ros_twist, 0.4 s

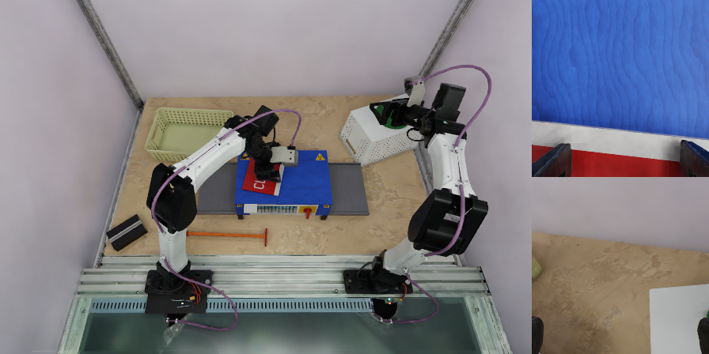R 459 -323 292, 78 50 -39, 41 -87 -28, 88. L 311 -3 154, -1 -47 -88, -100 8 -3, 61. Camera -166 25 949, 50 1 -87, 0 -100 -1

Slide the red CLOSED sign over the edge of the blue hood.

right_twist: {linear: {x: 0.000, y: 0.000, z: 0.000}, angular: {x: 0.00, y: 0.00, z: 0.00}}
right_gripper: {position: 0.088}
left_twist: {linear: {x: 0.002, y: 0.027, z: 0.000}, angular: {x: 0.01, y: 0.00, z: 0.02}}
left_gripper: {position: 0.060}
